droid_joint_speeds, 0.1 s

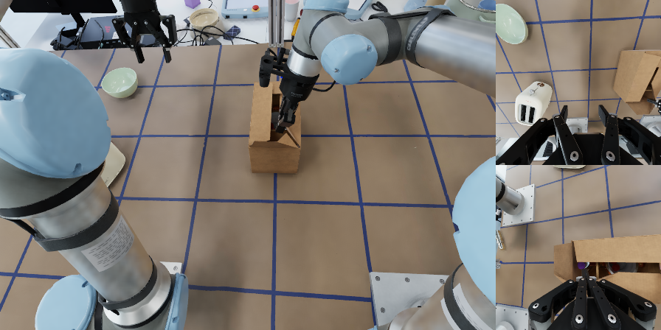R joints 107 -76 98 -105 -72 -71, 447 -14 181, -21 26 -94, 97 -3 -23, 0. L joints -85 -109 -68 -110 92 6, 555 300 323, -30 1 -95, -3 -100 0, 67. Camera 1 -2 775, 49 10 -87, 6 -100 -8

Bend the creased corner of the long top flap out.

[-0.08, -0.01, -0.03, 0.07, -0.01, -0.08, 1.00, 0.00, 0.00, 0.00, 0.00, 0.00, 0.00, 0.24]
